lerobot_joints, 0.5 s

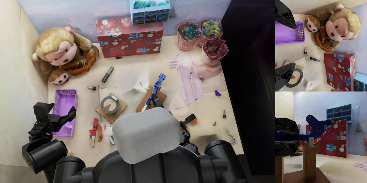R joints 25 -19 23 -105 -97 -5 22, 395 -86 139, 92 39 0, 0 0 -100, 18. L joints 20 11 29 -153 -13 75 -55, 370 344 237, 77 -21 -61, -25 -97 2, 92. Camera 6 15 1266, 35 -2 -93, -10 -99 -2
{"right_j1.pos": 24.8, "right_j2.pos": -19.4, "right_j3.pos": 23.0, "right_j4.pos": -104.6, "right_j5.pos": -96.6, "right_j6.pos": -4.6, "right_j7.pos": 21.7, "right_grip.pos": 19, "left_j1.pos": 20.0, "left_j2.pos": 10.5, "left_j3.pos": 29.5, "left_j4.pos": -153.0, "left_j5.pos": -12.6, "left_j6.pos": 75.1, "left_j7.pos": -54.7, "left_grip.pos": 100}

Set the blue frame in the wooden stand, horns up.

{"right_j1.pos": 23.2, "right_j2.pos": -20.3, "right_j3.pos": 25.2, "right_j4.pos": -101.9, "right_j5.pos": -97.8, "right_j6.pos": -6.4, "right_j7.pos": 23.6, "right_grip.pos": 0, "left_j1.pos": 20.0, "left_j2.pos": 10.5, "left_j3.pos": 29.5, "left_j4.pos": -153.0, "left_j5.pos": -12.6, "left_j6.pos": 75.1, "left_j7.pos": -54.7, "left_grip.pos": 100}
